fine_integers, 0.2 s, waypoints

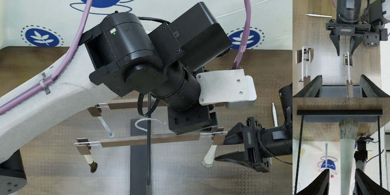R 136 -165 178, 2 82 -57, -100 1 -3, 30. L 146 -113 330, 1 -56 -83, -100 -4 1, 44. Camera -83 -8 808, 48 1 -88, 2 -100 0
13636,-16468,17753,-16347,16228,8337,2962,14646,-11270,32960,19247,-18468,5746,4402

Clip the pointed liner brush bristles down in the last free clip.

13306,-18943,16244,-18667,15351,6796,2984,16932,-11827,34011,18671,-18326,6149,4379
